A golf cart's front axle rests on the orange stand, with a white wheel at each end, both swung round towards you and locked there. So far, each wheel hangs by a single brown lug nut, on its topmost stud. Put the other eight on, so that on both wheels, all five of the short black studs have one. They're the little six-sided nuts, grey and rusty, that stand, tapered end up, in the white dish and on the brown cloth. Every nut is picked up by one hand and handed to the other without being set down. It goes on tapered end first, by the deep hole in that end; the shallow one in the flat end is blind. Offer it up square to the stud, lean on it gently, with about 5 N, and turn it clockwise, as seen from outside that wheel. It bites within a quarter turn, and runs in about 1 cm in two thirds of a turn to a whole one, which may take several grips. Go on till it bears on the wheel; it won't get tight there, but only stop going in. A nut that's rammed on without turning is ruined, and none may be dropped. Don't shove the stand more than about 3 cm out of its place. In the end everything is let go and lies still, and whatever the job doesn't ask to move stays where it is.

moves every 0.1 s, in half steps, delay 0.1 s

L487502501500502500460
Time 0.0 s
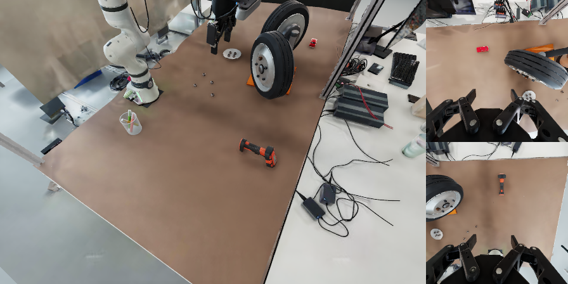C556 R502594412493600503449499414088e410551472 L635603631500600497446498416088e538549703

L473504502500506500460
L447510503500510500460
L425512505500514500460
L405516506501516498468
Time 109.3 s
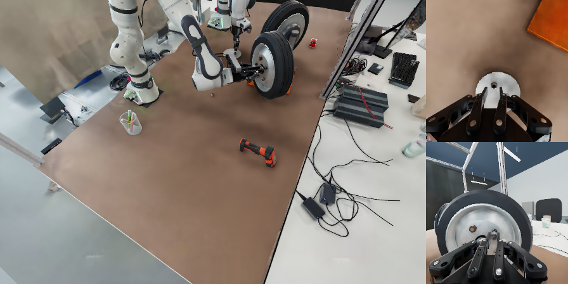C556 R558654470595500530530509405020e428558478 L535704601500600501507501400034e524554681

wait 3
R506500502 L500512500499502502500
R509500504 L498524499499506502500
R511500504 L498524499497506501500
R510500502 L500530496497508501500
R511500500 L501534492497510501500
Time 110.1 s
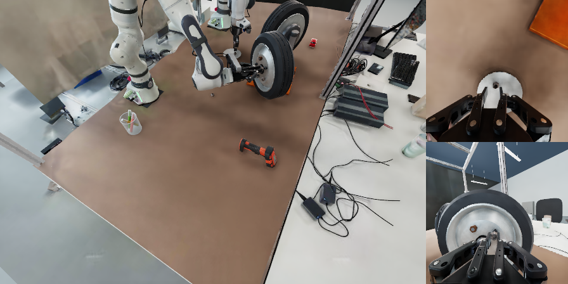C556 R558654471595500530530509405020e428558478 L535705602500600501507501400034e524554681

R510498497 L503536488497512501500
R510498497 L503532488497510501500
R510500497 L503532486496508500500
R509500499e508504512 L504532484496506500500
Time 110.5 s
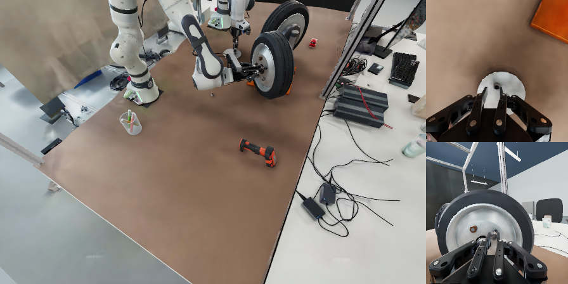C556 R558654471595500530530509405020e428558478 L534707603500600502504502400034e524555679

R507502498e509504514 L504528484
R503504499 L503528486
R501506496 L505526487
R500506494 L505522487
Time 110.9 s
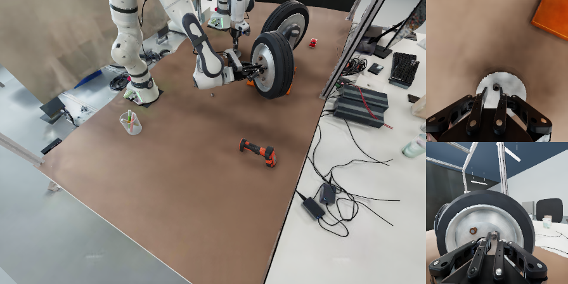C556 R559653472595500530530509405020e429558480 L534709603500600501503501400034e524555678

R500506494 L505520487
R501502496 L505518487
L505518487
L505518487
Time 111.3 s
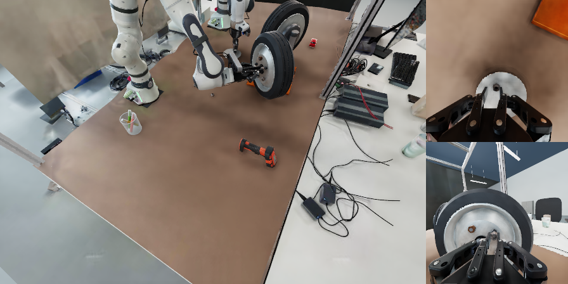C556 R559655471595501530529509405020e429558480 L534709603500600501503501400034e524556677

R499496502 L505518487
L504518489
L504512491
L504506491
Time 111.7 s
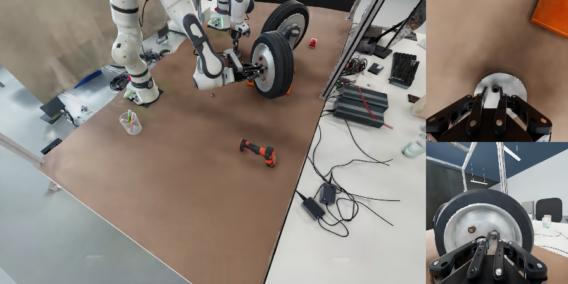C556 R559654471595501530530509405020e430558480 L535711602500600500501500400034e525556676

L502500490
L500496494
L499496497
hold
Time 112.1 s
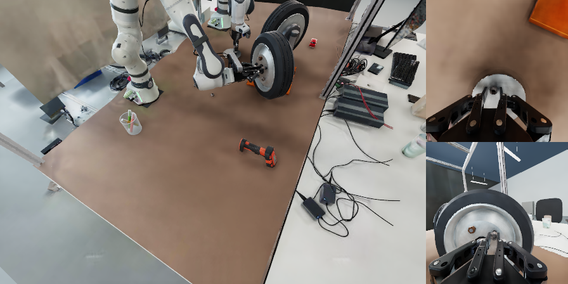C556 R559654471595500530530509405020e430558480 L535712601500600499501499400034e525557675

hold
hold
hold
hold
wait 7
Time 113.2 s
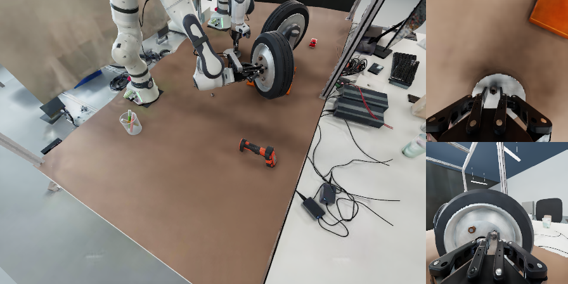C556 R559654471595500530530509405020e430558480 L535712601500600500501500400034e525557675

hold
L500498500500500500466
L500498500500500500466
L500498500500500500469
L500498500500500500479
